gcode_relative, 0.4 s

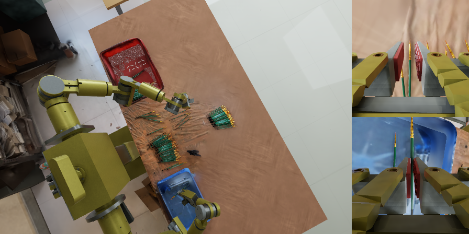R 263 -396 92, -45 15 -88, -15 96 24, 4. L 594 105 36, 20 -6 -98, -29 -96 0, 15. Camera 426 -26 1287, 4 7 -100, 89 -46 0

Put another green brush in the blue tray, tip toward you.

T1 G91 G1 X-2.6 Y-6.5 Z-1.5 A-0.8 B0.5 C-1.2 S0.0
T2 G91 G1 X0.5 Y-0.2 Z-3.2 A0.0 B0.0 C0.0 S17.4
